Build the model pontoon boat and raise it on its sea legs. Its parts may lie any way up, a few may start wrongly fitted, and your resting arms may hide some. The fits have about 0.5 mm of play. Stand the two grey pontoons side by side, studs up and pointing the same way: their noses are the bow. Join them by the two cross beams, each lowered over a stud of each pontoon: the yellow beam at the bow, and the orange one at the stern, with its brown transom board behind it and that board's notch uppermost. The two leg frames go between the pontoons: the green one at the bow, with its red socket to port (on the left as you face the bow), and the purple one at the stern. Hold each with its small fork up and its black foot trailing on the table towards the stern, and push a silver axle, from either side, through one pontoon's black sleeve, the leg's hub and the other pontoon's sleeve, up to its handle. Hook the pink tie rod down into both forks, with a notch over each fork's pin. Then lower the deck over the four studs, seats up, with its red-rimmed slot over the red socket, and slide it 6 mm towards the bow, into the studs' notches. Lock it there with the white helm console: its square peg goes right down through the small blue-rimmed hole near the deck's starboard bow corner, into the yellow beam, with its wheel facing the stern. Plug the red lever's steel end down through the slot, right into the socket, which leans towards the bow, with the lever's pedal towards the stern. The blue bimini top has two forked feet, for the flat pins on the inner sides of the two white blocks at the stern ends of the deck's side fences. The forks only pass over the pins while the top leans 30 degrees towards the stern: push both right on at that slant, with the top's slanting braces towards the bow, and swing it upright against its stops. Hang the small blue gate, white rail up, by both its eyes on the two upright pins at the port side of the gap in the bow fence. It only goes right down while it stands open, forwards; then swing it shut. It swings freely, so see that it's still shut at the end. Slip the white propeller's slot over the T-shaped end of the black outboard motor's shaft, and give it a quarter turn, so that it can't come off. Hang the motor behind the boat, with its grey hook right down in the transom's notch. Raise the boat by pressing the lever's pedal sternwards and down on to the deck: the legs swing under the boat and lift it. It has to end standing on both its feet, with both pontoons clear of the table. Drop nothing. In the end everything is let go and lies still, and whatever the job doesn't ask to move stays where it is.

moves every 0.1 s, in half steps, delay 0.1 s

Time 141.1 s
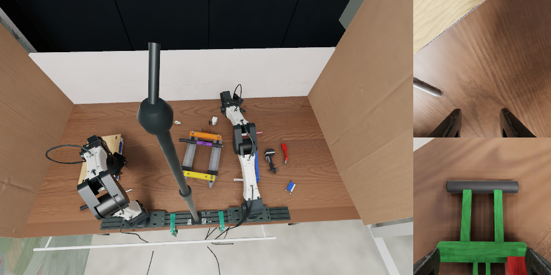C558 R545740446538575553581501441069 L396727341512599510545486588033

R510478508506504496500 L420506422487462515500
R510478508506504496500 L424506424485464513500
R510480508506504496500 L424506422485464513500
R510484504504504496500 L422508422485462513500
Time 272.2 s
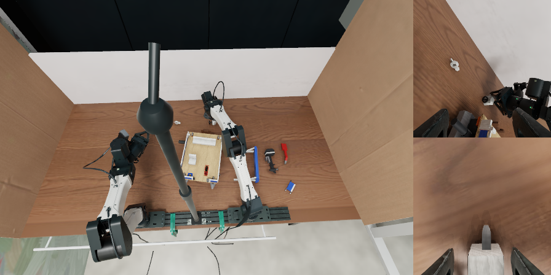C558 R512742437515588544594500467046 L428696375524533591547414519053

R502514494
R502514494
R502514494
R502514494
R502512494
R502508496
R500504500
hold
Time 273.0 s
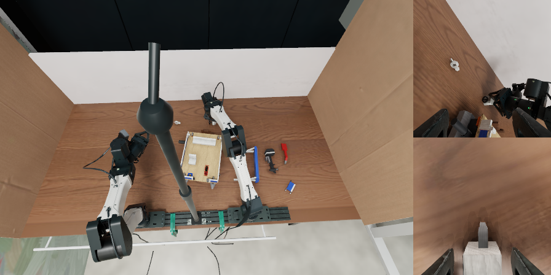C558 R513744436516589543594499466046 L428696375524533591547414519053

hold
R500500502500500500460
R500500502500500500460
R500500502500500500475
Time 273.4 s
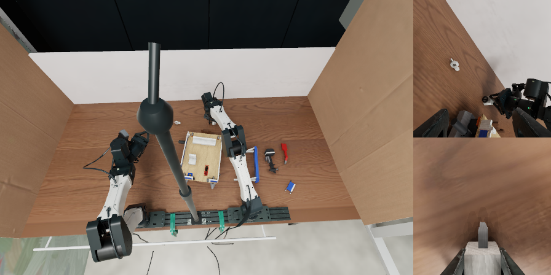C558 R513744436516589543594499466027 L428696375524533591547414519053

R500500502500500500474
R500500502500500500474
hold
hold
hold
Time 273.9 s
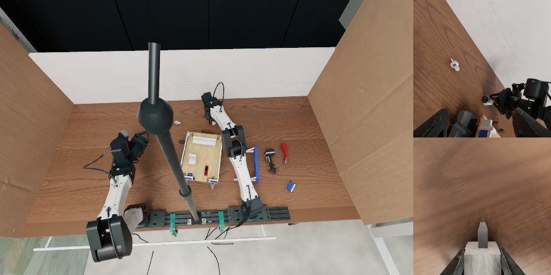C558 R513744436516589542594499466027 L428696375524533591547414519053

hold
R494482496 L526490493496510504500
R490466490502500502490 L555480485492518510500
R485452487504498504490 L571460483495522514500
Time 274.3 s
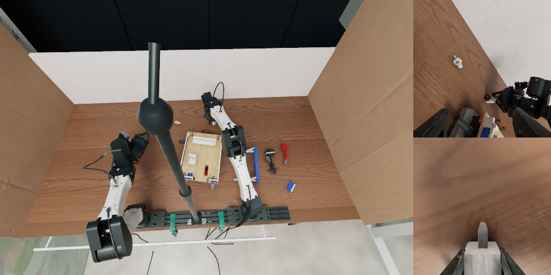C558 R513744435516589542594499466027 L429698373526538589547415523053

R479432483504496506490 L581440490499528516500
R475412477504496508490 L580448492495528516500
R473406483508496510490 L566464495493522514500
R456380498519498519490 L560466497495520514500
